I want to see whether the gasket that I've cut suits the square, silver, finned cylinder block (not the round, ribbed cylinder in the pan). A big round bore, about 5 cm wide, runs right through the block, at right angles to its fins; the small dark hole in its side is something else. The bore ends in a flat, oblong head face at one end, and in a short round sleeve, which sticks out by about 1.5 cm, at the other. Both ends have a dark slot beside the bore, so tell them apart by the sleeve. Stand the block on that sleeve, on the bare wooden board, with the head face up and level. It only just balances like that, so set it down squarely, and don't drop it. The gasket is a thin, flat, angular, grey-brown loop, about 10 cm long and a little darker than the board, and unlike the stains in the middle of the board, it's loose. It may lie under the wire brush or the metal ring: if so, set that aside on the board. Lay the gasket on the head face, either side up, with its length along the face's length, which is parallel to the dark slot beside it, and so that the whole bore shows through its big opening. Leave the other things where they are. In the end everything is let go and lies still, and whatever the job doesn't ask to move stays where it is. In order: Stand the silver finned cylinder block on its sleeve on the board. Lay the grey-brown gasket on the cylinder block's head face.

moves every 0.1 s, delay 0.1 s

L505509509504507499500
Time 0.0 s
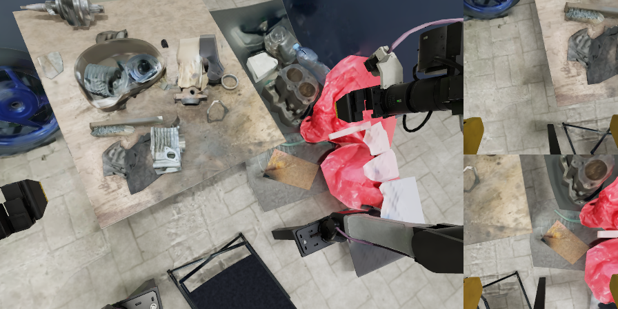C568 R589610326483590541594503533094 L423607265484588545594500533095

L511518519507514497500
L516525527511520496492
L518521533515523496492
L518516536519525497491
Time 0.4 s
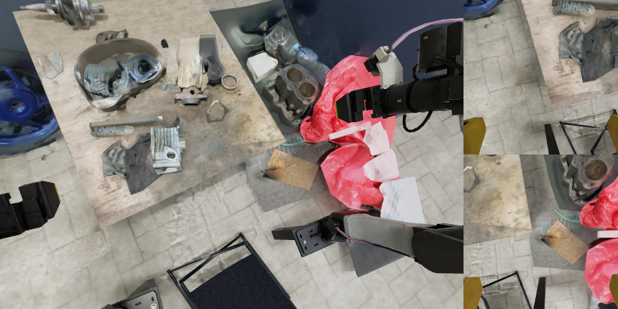C568 R589610326483590541594503533094 L425616268494588546597495523089

L519512538521526497495
L520512538521527497493
L520512538521527496495
L520514539521527496493
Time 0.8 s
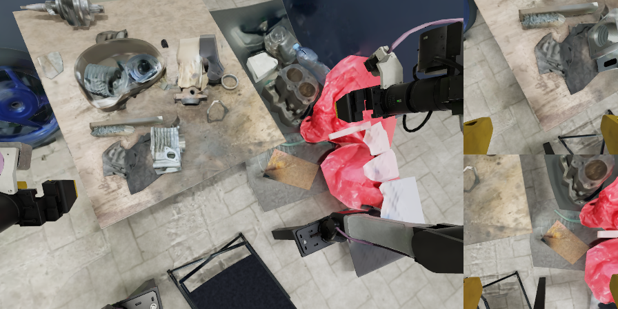C568 R589610326483590541594503533094 L429625277510582557599488500080

L521517539520527495495
L522519539519527495493
L522517538520528495500
L523517537520528495493
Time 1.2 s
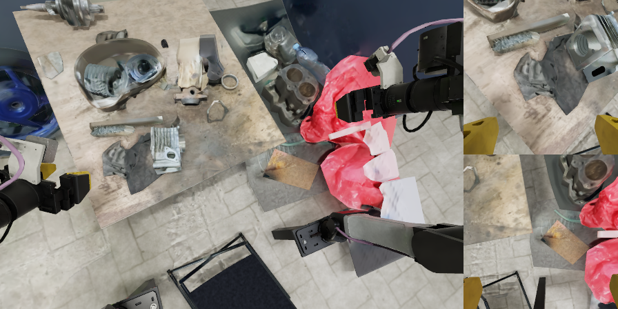C568 R589610326483590541594503533094 L434634287528573563596484476071

L523517535520528495500
L524518533520528494493
L524518532520527494500
L524518531520527493494
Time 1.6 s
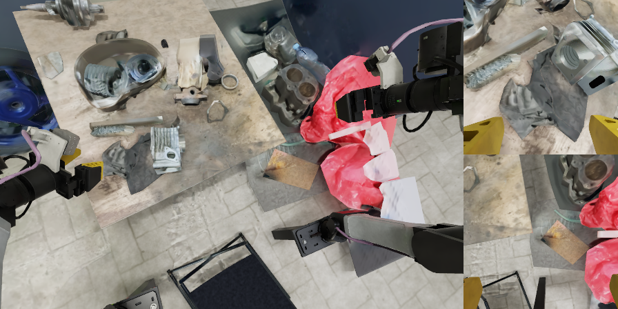C568 R589610326483590541594503533094 L439643297547562563586484451062

L525517530520527493500
L524515530520527493493
L523511531521527493495
L517501522518520494500
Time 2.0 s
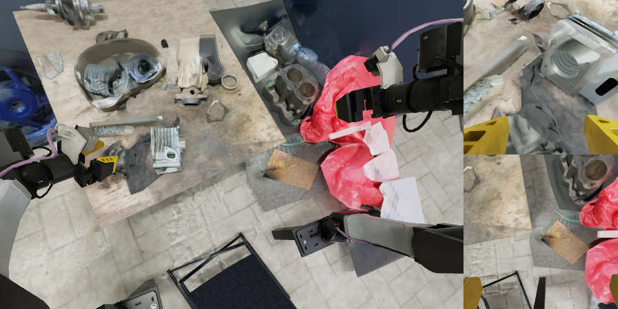C568 R589610326483590541594503533094 L445654306565552556571486431055

L516501518516518494495
L516502513513517493495
L516505515512517493500
L515504508507513493500
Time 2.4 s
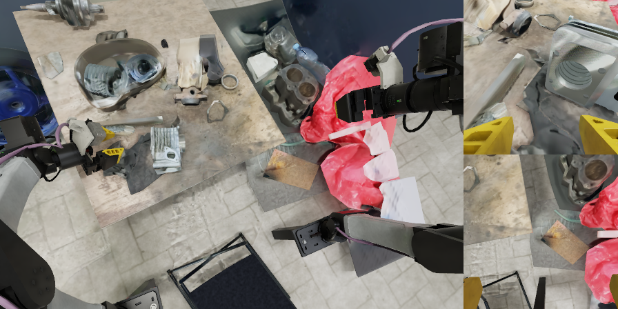C568 R589610326483590541594503533094 L447658314574544550558497418049

L515502503506511493500
L513499503505510493500
L512500505505510493500
L511502504503509492500
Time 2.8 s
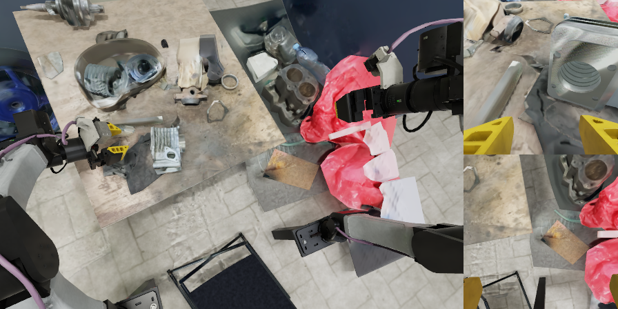C568 R589610326483590541594503533094 L449661317580540545549502413049

L512502501502508492500
L511501500502507492500
L511500501502507492500
L510499501501506492500
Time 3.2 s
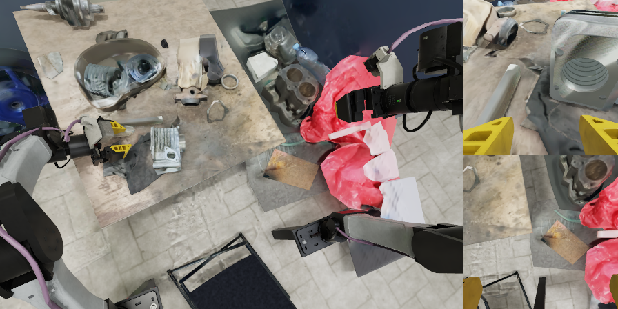C568 R589610326483590541594503533094 L451663319583538541543504410049

L509498499500505493500
L508497497499503493500
L507495496499502493500
L507495497499501493500
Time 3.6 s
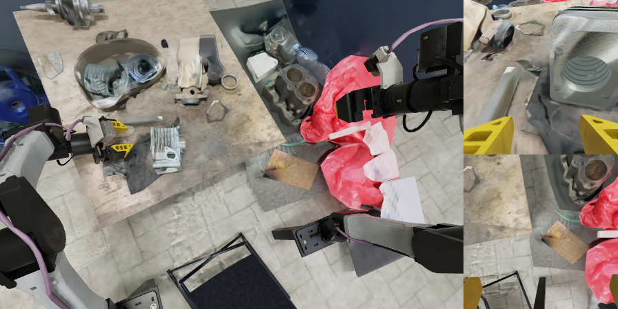C568 R589610326483590541594503533094 L452664320585537538539506408049

L506495498498501493500
L506495498498501493500
L505497498498501494500
L504498498499500496500
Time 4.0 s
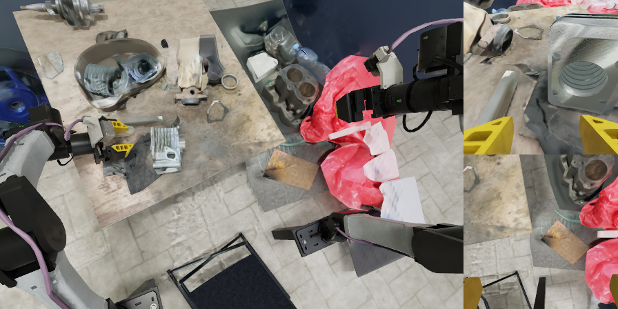C568 R589610326483590541594503533094 L453663320586534538539504408049

L502499499
hold
hold
hold
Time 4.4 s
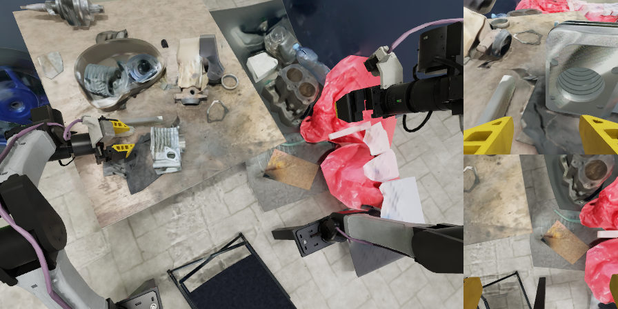C568 R589610326483590541594503533094 L453663319587532537538503408049

hold
hold
hold
hold
